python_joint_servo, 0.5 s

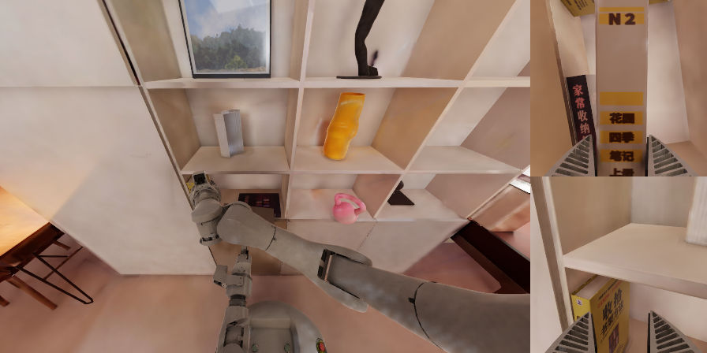R joints -20 5 -66 -100 47 -36 -59, 558 297 306, 84 41 -34, 44 -90 0, 54. L joints 81 7 29 -89 -90 -33 -31, 453 120 97, 100 0 -1, 1 -15 99, 51. Base. Camera 52 25 717, 81 1 -59, 0 -100 0
right.servo_j([-0.341, 0.080, -1.146, -1.745, 0.823, -0.637, -1.033])
right.gripper.move(0.054)
left.servo_j([1.414, 0.124, 0.498, -1.562, -1.567, -0.580, -0.534])
left.gripper.move(0.051)
base.move(0.000, 0.000, 0.000)

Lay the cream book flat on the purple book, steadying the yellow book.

right.servo_j([-0.473, 0.059, -1.083, -1.845, 0.691, -0.704, -0.995])
right.gripper.move(0.055)
left.servo_j([1.344, 0.067, 0.501, -1.477, -1.613, -0.542, -0.570])
left.gripper.move(0.010)
